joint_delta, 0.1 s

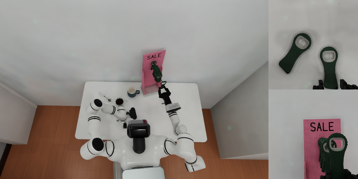R joints -21 111 -111 -116 -51 0 69, 429 -196 363, 97 23 0, 23 -97 0, 35. L joints -76 -95 -2 -82 -77 44 -187, 252 103 44, -1 -3 -100, -98 -18 1, 40. Camera -107 21 1411, 46 0 -89, -3 -100 -1

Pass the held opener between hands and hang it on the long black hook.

R557515504541498521499465 L510438495598452496564499
